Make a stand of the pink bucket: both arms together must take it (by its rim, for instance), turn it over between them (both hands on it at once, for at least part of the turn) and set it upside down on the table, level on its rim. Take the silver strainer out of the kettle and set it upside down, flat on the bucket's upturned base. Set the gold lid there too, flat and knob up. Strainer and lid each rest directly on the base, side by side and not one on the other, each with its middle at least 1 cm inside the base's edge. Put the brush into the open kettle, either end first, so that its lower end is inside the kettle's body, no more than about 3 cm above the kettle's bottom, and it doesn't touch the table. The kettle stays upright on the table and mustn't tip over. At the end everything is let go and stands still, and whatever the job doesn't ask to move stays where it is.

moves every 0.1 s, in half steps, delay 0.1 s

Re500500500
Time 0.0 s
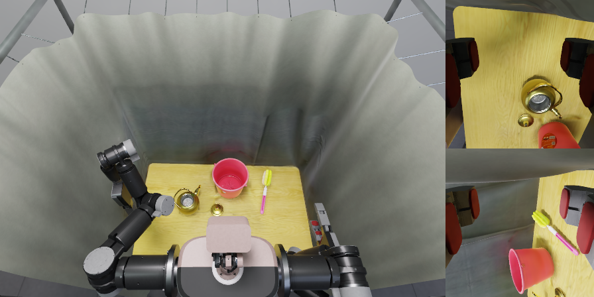C556 R605794348504536593500593464105e557779283 L389792366500600499498501600105e419735345

R492496500506498503500e499500496 L503500497
R486492500511496506500e500500492 L504500499
R484492498517494509500e502502487
R483490497520494512500e504502484
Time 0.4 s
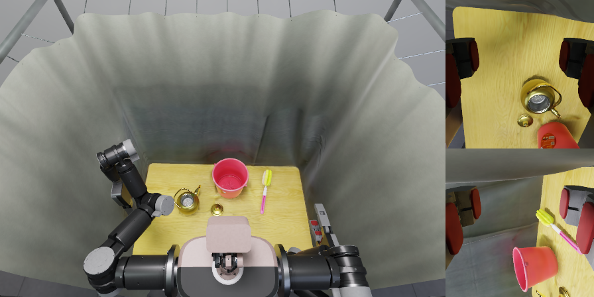C556 R604794348502531595497595469105e557779283 L389792366500600500498500600105e419735345

R480490494522494514500e503502483
R479488493525494514500e503502480
R479488490527494516500e504502479
R480490488528494520500e507504476
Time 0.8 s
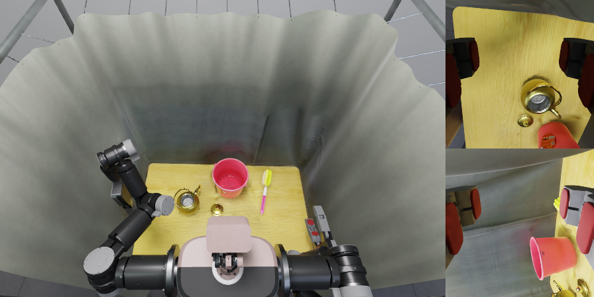C556 R601792347496517598490598483105e557780279 L389792366500600500498500600105e419735345

R482492484528496523500e506502475
R483492483527498524500e505502476
R486494480525500526500e505500476
R488498479525502526500e505500476
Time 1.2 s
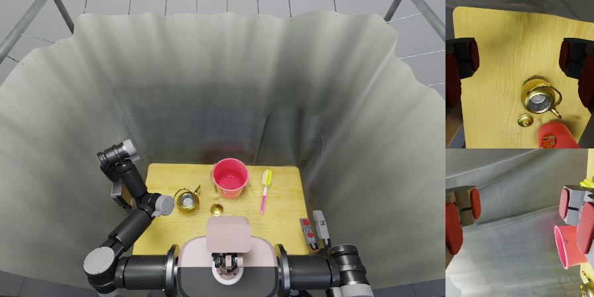C556 R596790343491492599472596505105e559780273 L389792366500600500498500600105e419735345

R489502477522504526500e506500477
R490506476518504527500e506500477
R492508477517506526500e506500477
R493510479515506524500e506500480
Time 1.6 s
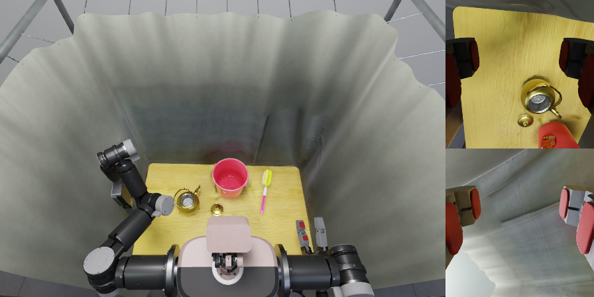C556 R594791339497476597454587520105e560781268 L389792366500600500498500600105e419735345

R496512482511506523500e506500483
R497512483507506521500e502498487
R496508484504506516500e500498489
R497506489504504510500e500498492
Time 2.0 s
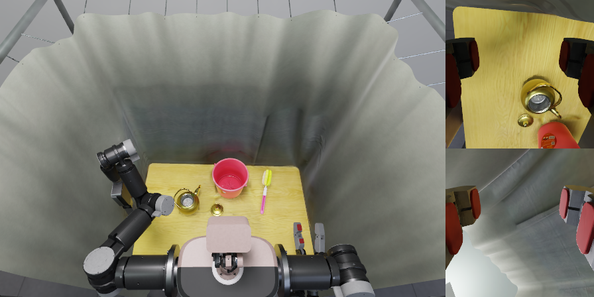C556 R593794335505469595442577528105e562781265 L389792366500600500498500600105e419735345

R497504494503502506500e503500494
Re499500499
hold
hold
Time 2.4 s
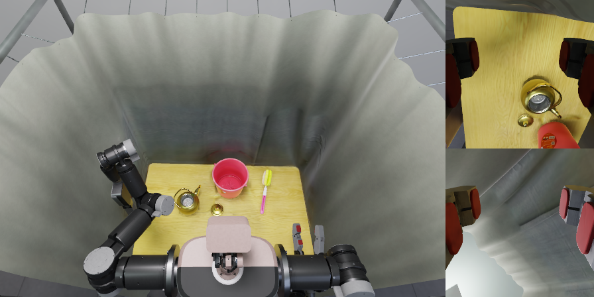C556 R592795334507468594440574530105e562781264 L389792366500600500498500600105e419735345

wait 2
R499502504e499500501
R490512518497496494500e503502503
R480524537495492486500e506504503
R467536552493488479500e511506503
R454542565493484473500e514510506
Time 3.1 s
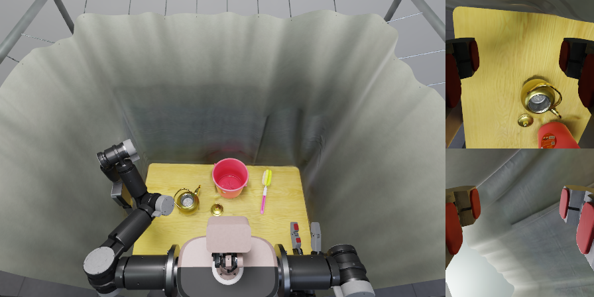C556 R589799339501471596444579525106e563781264 L389792366500600500498500600105e419735345

R441548574495480466500e517512509
R428552578496478459500e521512510
R417552581499476453500e520512512
R407554582502474445500e522514514
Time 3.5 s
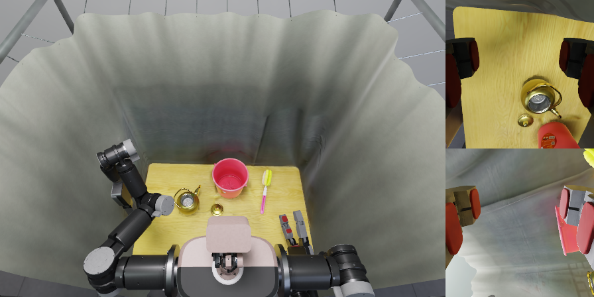C556 R575810355479478595467593515106e566783266 L389792366500600500498500600105e419735345

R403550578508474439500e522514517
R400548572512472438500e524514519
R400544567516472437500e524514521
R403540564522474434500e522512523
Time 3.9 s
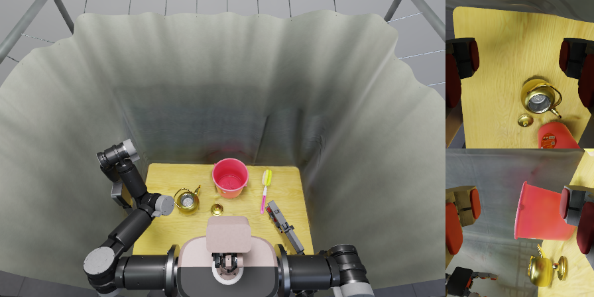C556 R554822372452489587510598518106e571786269 L389792366500600500498500600105e419735345

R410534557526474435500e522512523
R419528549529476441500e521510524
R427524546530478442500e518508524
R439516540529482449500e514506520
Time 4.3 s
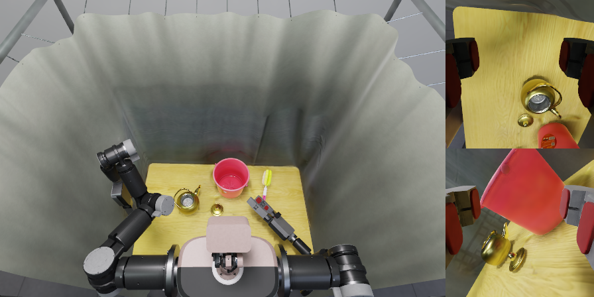C556 R535830384434500575548577542106e575788274 L389792366500600500498500600105e419735345

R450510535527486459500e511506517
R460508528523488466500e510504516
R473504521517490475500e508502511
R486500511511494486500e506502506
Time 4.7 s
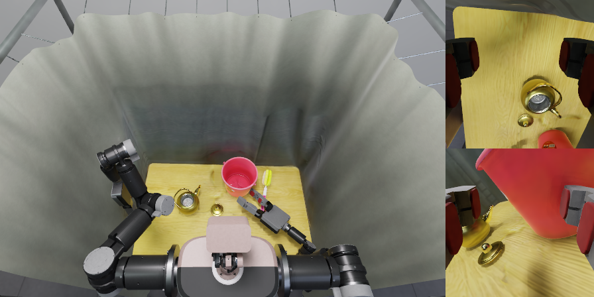C556 R526833390428507569562553558106e577789277 L389792366500600500498500600105e419735345

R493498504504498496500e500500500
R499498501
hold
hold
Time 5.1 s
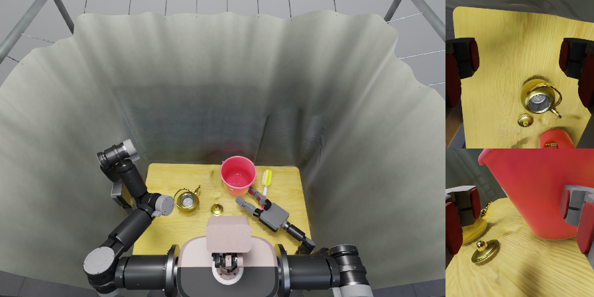C556 R524833391427509568563546563106e578789278 L389792366500600500498500600105e419736345

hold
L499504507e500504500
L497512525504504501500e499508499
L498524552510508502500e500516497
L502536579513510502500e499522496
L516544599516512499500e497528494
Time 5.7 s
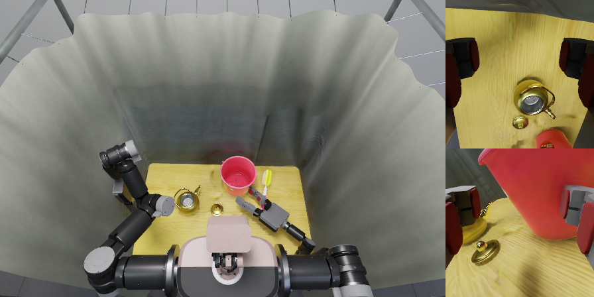C556 R524833391427509568563546563106e578789278 L389796375499600505502495600105e419738344

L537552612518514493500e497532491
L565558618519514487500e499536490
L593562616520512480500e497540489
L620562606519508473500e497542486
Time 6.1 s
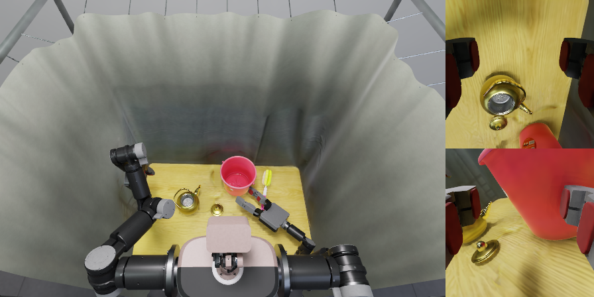C556 R524833391427509568563546563106e578789278 L400807401508598519511480597105e418744343

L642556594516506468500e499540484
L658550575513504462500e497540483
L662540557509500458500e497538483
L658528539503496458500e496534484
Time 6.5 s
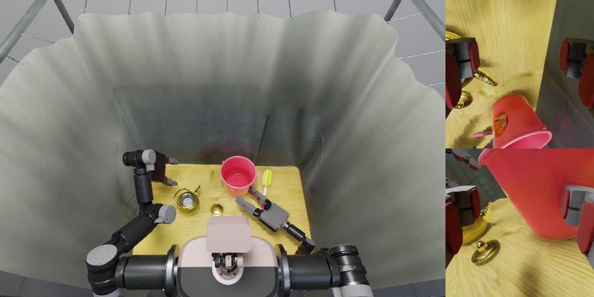C556 R524833391427509568563546563106e578789278 L432818421533589530506466594105e418753339

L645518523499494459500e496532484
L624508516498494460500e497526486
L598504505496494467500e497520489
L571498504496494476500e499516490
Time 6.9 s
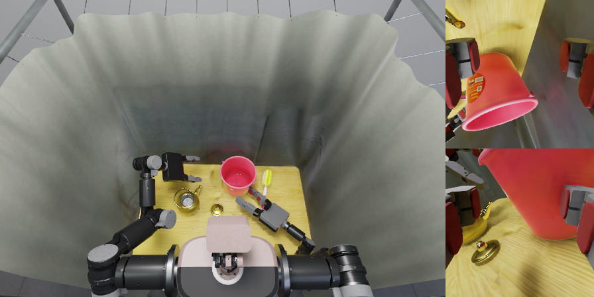C556 R524833391427509568563546563106e578789278 L461820426557575533492466594105e417759336

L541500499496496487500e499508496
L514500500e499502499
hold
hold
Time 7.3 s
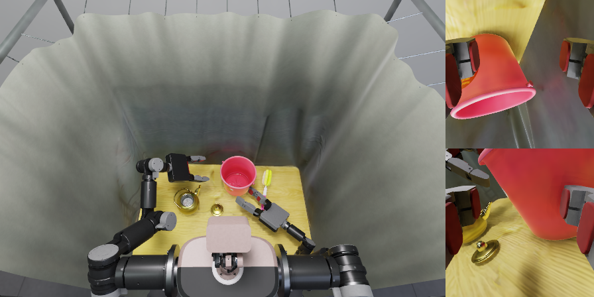C556 R524833391427509568563546563106e578789278 L469820426563571533486469594105e417761335

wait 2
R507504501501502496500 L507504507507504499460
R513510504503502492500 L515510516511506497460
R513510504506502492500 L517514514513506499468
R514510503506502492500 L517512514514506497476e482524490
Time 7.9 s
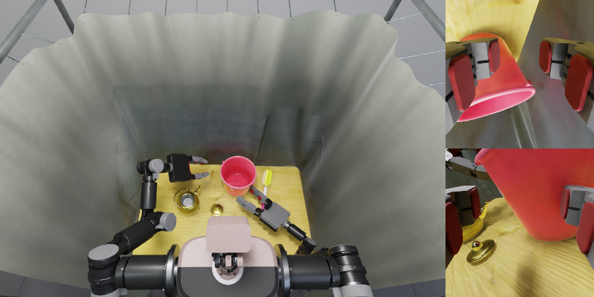C556 R526833392428510568565542563106e579790278 L471822429564568535489463592034e416763334

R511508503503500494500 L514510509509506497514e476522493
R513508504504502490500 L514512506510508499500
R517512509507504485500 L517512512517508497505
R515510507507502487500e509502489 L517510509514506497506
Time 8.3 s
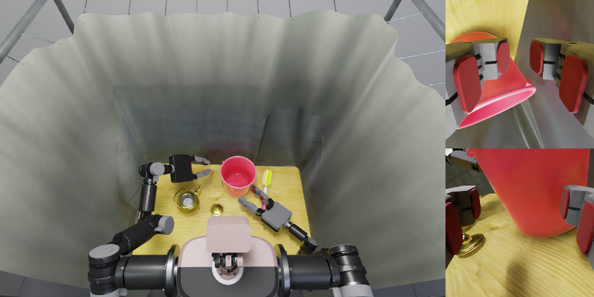C556 R529836393429512569568536564106e579790278 L474823431567564538492456589030e413766333

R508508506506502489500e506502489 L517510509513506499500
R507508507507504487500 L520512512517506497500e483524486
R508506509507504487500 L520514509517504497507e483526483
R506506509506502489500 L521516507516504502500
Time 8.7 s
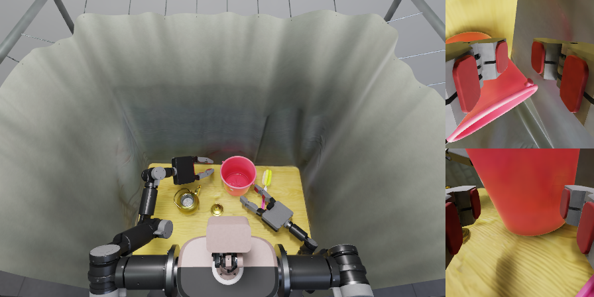C556 R532838395433515572574524563106e579790276 L479826434570557542495444583033e412770330

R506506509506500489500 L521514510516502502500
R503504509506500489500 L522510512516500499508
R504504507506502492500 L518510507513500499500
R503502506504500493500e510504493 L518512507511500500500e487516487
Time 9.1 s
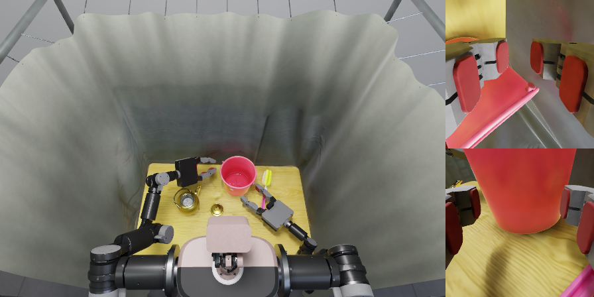C556 R533839397435518574576516563106e578789276 L482827437570552548496435576034e412774326

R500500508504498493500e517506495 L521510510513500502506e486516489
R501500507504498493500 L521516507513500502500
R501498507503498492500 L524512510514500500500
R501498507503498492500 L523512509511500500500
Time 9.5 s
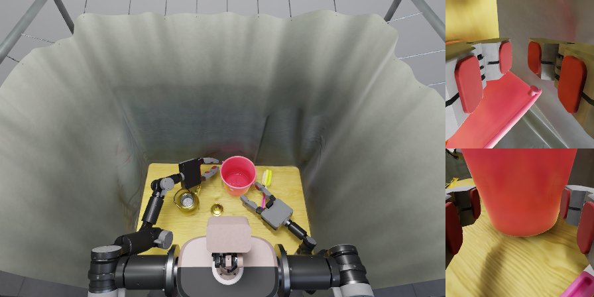C556 R533839399435519574576509564106e579790275 L487830440570547554496427568030e411777323

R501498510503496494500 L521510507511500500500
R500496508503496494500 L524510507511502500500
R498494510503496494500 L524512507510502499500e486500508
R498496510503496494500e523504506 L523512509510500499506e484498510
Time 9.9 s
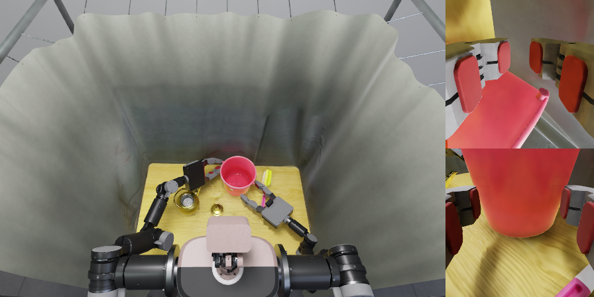C556 R533839400435520573575504566106e580790276 L492832441570542557496422562030e412777323

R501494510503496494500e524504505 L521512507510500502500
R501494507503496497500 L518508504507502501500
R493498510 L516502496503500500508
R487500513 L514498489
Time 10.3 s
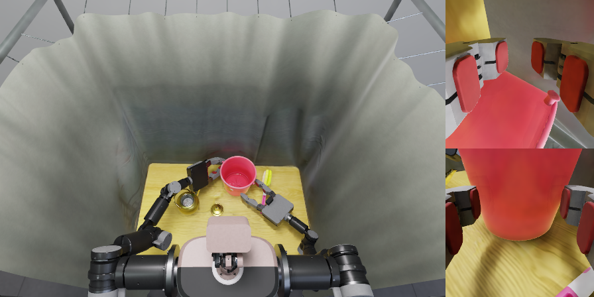C556 R533838402433521571573501568106e584791278 L497834443571538559496418557035e410776325

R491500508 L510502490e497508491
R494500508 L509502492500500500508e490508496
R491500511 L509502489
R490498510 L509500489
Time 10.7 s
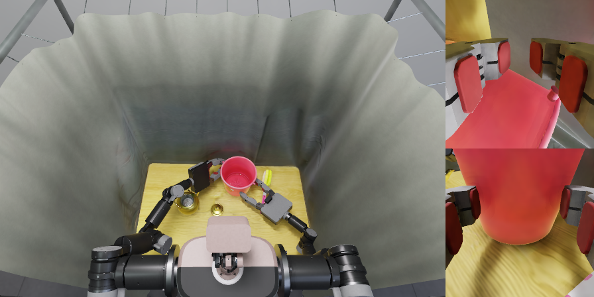C556 R532838404433522571573500568106e584791279 L498833442570538561496417556031e411778323

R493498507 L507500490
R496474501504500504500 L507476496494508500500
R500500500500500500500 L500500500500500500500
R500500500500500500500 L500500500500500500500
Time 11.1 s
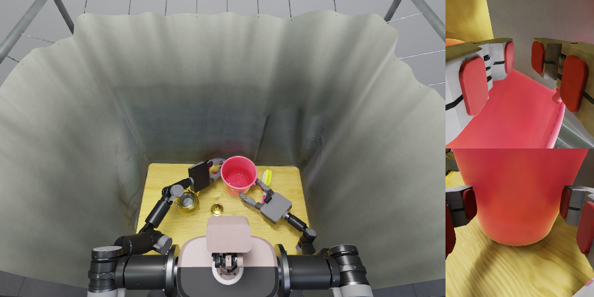C556 R531837405433521571573499569106e584791280 L499832441571538559498417556032e411778323

R493486501 L504498490496504501500
R499492501 L500492503
R503500497 L499502501
R503500497 L500500503
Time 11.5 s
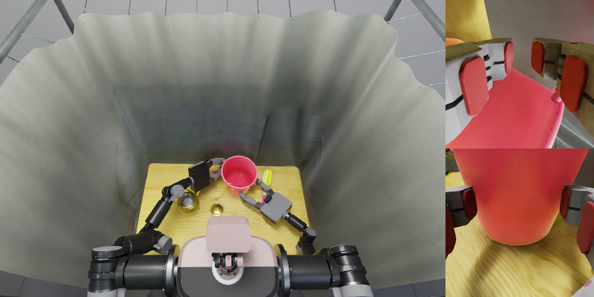C556 R531837405433521571573499569106e584791280 L499831440571539559499418557032e411778322

hold
hold
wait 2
R499492501 L501494499499502499500
R496486501500500503500 L503488497
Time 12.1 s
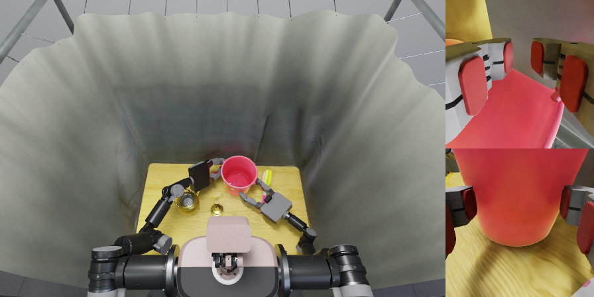C556 R531836405433521571573499569106e584791280 L499831440571539558498418557032e410778323

R497480500503500506500 L500480500497504500500
R499474499506500506500 L501476499494506500500e483486522
R499484499 L501482501
L499496501
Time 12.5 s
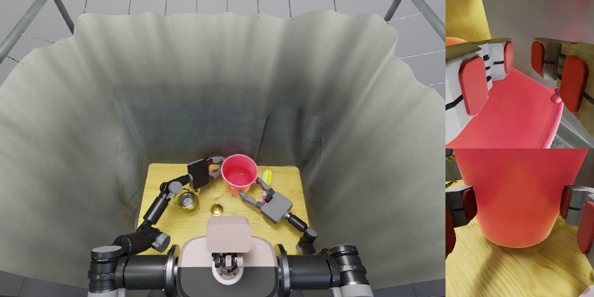C556 R531832405433517572573500568106e583791279 L499827440573540555500419559032e409776325

hold
hold
hold
R494474497494500514500 L500474494496508501500
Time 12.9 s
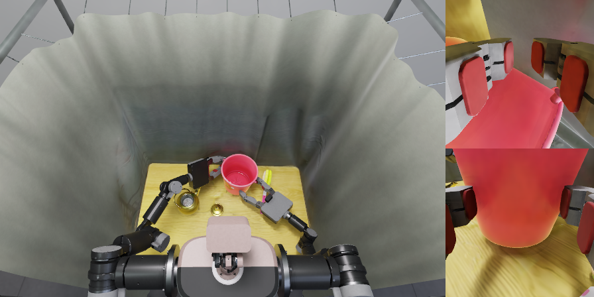C556 R531832405433517572573500568106e583791279 L499827440573540555500419559032e408776326

R490448493488502528500 L500450489490514504500
R487440490487502532500 L494438491490512504500
R486442486487502532500 L494438489491512503500
R487440484488504534500 L493440487490514504500
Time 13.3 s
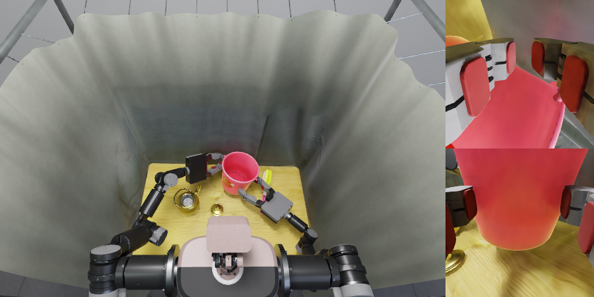C556 R529822403431509572572520567106e581791277 L498817438576546546508423564030e405771332

R487442484488504534500 L493438487490514504500
R492468491461502552500e502500479 L497460494496508501500
R497492497434500570500e517504483 L500488500
R497502497431500573500
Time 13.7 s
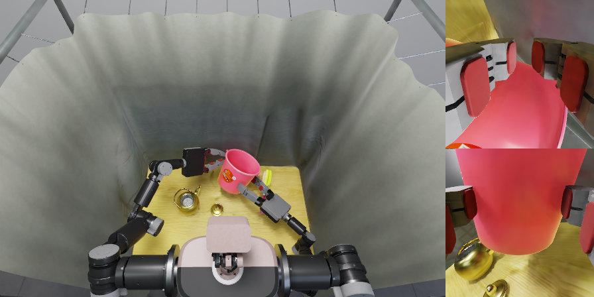C556 R527812401432500573559559555106e579790273 L497808436578549537514427567031e402763339

R500502500431500573500
R500502500430500574500
R499500499431500573500
R499500499431500573500e521504490 L503500497
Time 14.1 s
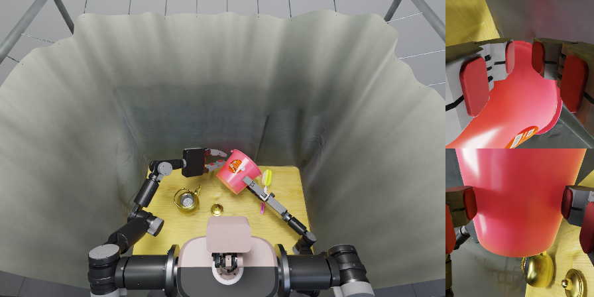C556 R527812401432501573511599509106e581791272 L497809436579550537514427567032e402763339

R499500499430500574500e524504490 L503500497
R497500497430498574500
R499500499431500573500 L503498497
R500500500430500574500 L503500497
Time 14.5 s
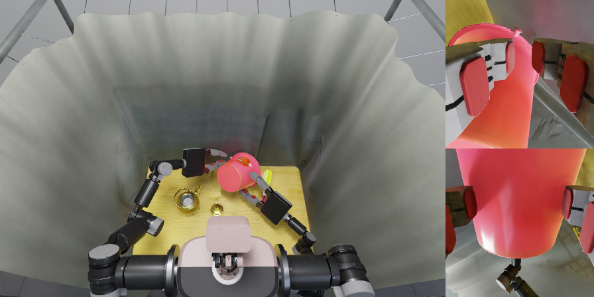C556 R527813400432501573462584462106e584791270 L498808436579550537514427567032e402763339

R499500499431500576500
R499500499463500542500
R500500500494500506500
hold
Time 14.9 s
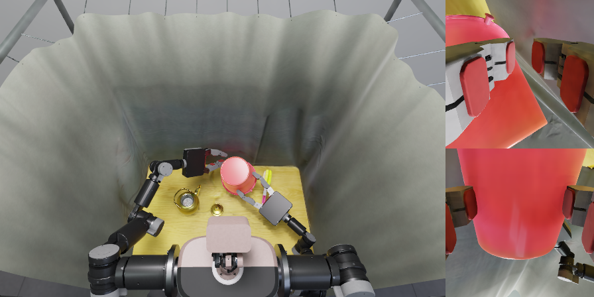C556 R527813400432501573432534435106e586791269 L498808436579549537514427567031e402763339

hold
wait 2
R496510499496500501500 L497510497499498501500
R493522499491500503500 L494522497
R492524500491500506500 L494528497499498501500
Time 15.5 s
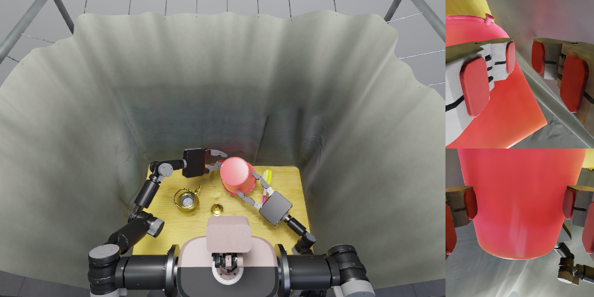C556 R527814400432502573432534435106e586791269 L498809436578550538514427567031e403764338

R492526500491502506500 L493528496497496500500
R490526498490502504500 L493526496
R492524497490502504500 L494530494499498501500
R494518500494500503500 L496522496
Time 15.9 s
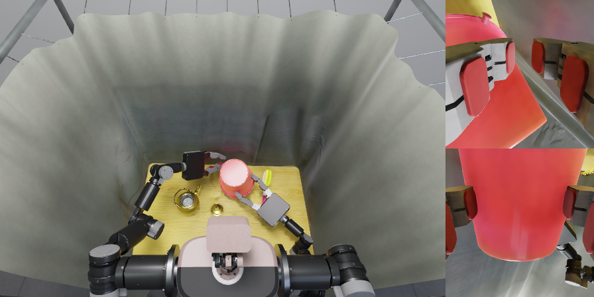C556 R525820400433505574430526434106e585791269 L496815435577550539513428568032e402767336

R494518500493500504500 L497522497499498501500
R494522500490500504500 L497524497497496500500
R493526499487500504500 L496528496497496500500
R493526499489502506500 L496530496497498503500
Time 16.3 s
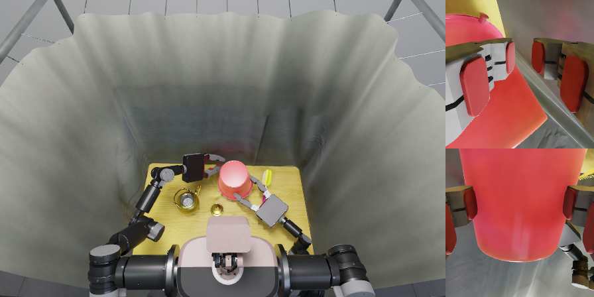C556 R524825400433509574429519433106e585791270 L495820435576552540512429569032e403769335

R494524497490502504500 L496528496497498503500
R496520499491500503500e513502499 L497520497
R496520499489500506500e520504500 L499522496499498499500
R497524497482500507500 L499526496499496501500
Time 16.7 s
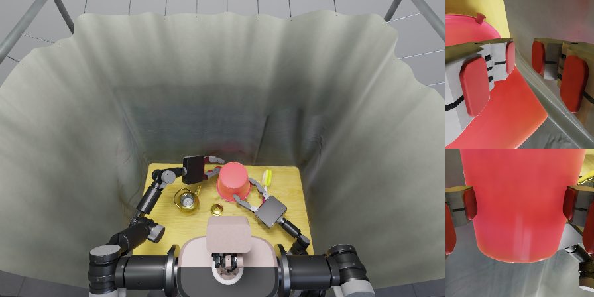C556 R523830399433512573428512432106e586792270 L494825435574553541512429570032e403770333

R497520497484500507500 L499526496
R499516499490500504500 L500520497
R500516500491500506500 L501518499497498500500
R506508494 L496508504
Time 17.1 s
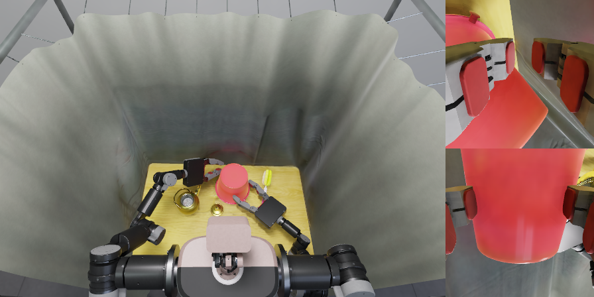C556 R523834399433517572427501432106e588792270 L493830434573554542511430571032e403771332

R511502486 L489502511
R516502482 L484500518
R519502482 L481498521
R514470478511496492500 L468478493496498513505
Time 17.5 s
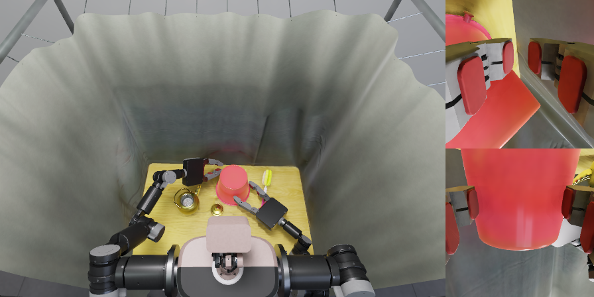C556 R524834397432515572427499431106e589792268 L492832435574554540511431572029e403769334

R507436476524492485500 L457460464490496527505
R500426477527492485500 L452458460490496530500
R495424483527492485500 L457452456490496530500
R483426494527492485500 L460452456488496528507
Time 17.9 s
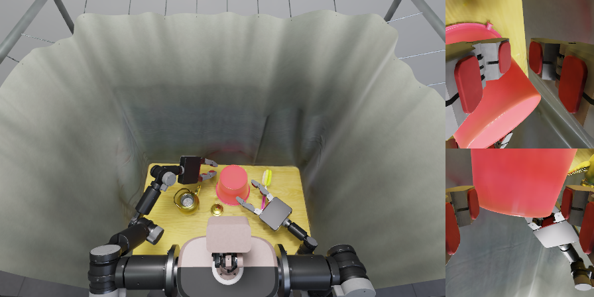C556 R526821393430510571431517430106e591791263 L482824428561570537520441578032e402769334

R475430500527492485500 L459452459488498528500
R462434507527492485500 L458448457490498530526
R453438515527490485500 L458446457490496530533e532442533
R446440522527490485500 L457448456487496530532
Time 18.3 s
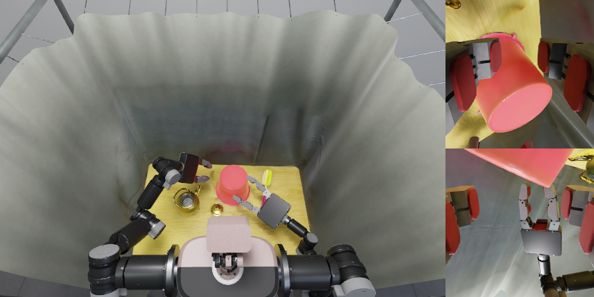C556 R519807392426505567440540431106e592791264 L473815418543585531529455584055e407760340

R442442523527490485500 L458444457488496528525
R443444522527490485500 L458448460490496530533
R447444523527492485500 L458450457490498530524
R472468511514496492500 L478470477493498515508
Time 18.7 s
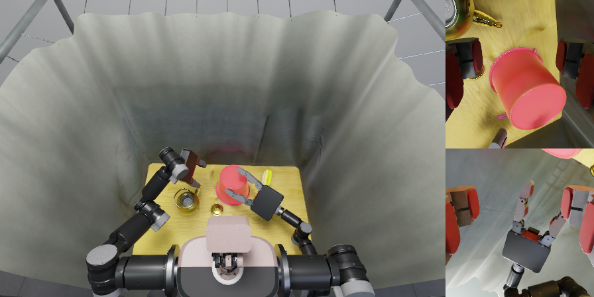C556 R507795397422501562451560437106e591793272 L463804408521595523535471589102e413746346

R494492503 L499490499e496484507
Le490498504
hold
hold
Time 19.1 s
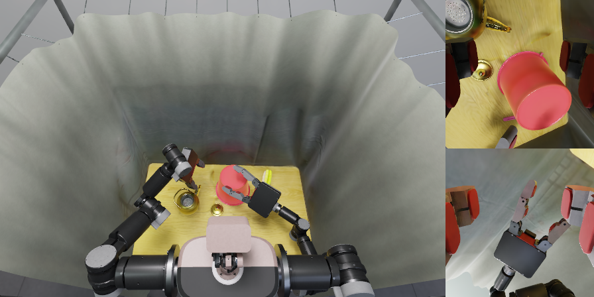C556 R504791398421500561453564439106e590793275 L462802406517596521535474590106e415741347

hold
L462548461487494510500e497526494
L390622381463484528500e495566480
L380628360459484529500e493572476
L444560429480494514500e496536487
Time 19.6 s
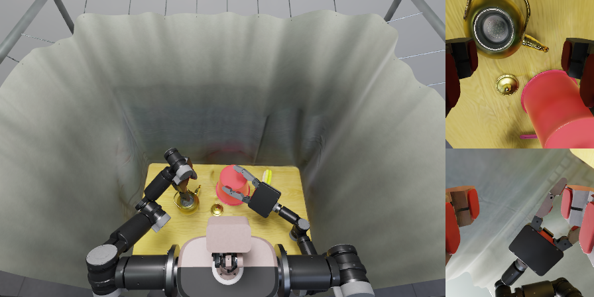C556 R504791398421500561453564439106e590793275 L447817391504600505531494595106e415747345

L492512486
hold
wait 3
L499510501500500500460
L500518503500500500460
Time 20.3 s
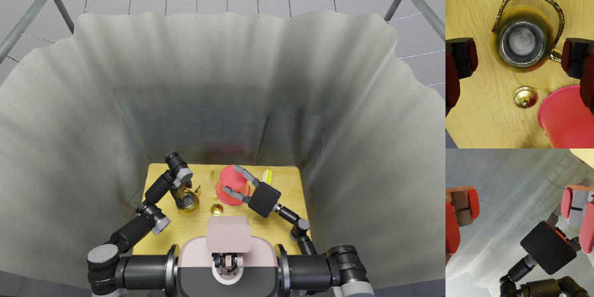C556 R504791398421500561453564439106e590793275 L443822385500600501529499596086e414752344

L501522501499500501460
L501522501500500500460
L500520503500500500488e483506503
L500522503e483500505
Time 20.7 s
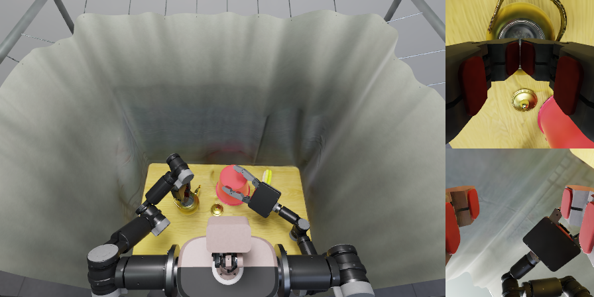C556 R504791398421500561453564439106e590793275 L444826386500600500529500596013e413753343

L497520503500500500505
L500520503
L500524500
L499528499
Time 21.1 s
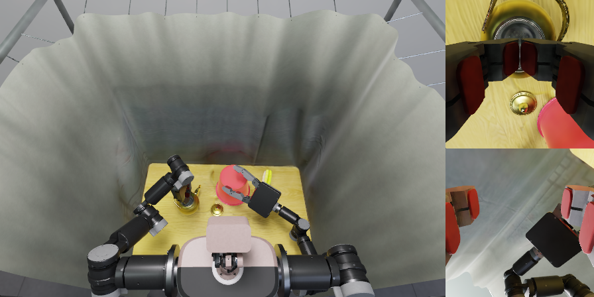C556 R504791398421500561453564439106e590793275 L444831387501600500529500596011e411754343

L499528499
L499528499
L500526500
L500520500
